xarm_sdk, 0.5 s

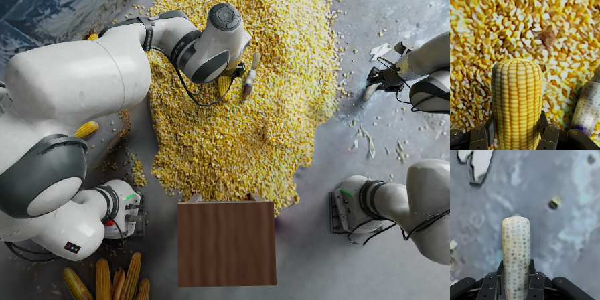R 427 -557 30, -1 1 -100, -56 -83 0, 31. L 435 48 117, 0 0 -100, 6 -100 0, 55. Camera 127 61 930, 6 -2 -100, -2 -100 1
right.set_servo_cartesian([426.9, -556.7, 29.5, -179.8, 0.6, -34.0])
right.set_gripper_position(297)
left.set_servo_cartesian([434.6, 47.6, 116.6, 179.9, 0.1, 3.7])
left.set_gripper_position(524)

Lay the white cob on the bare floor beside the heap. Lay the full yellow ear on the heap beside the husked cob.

right.set_servo_cartesian([426.8, -556.8, 24.9, -179.9, 0.5, -34.0])
right.set_gripper_position(4)
left.set_servo_cartesian([434.8, 46.9, 108.3, 179.9, 0.0, 3.6])
left.set_gripper_position(136)
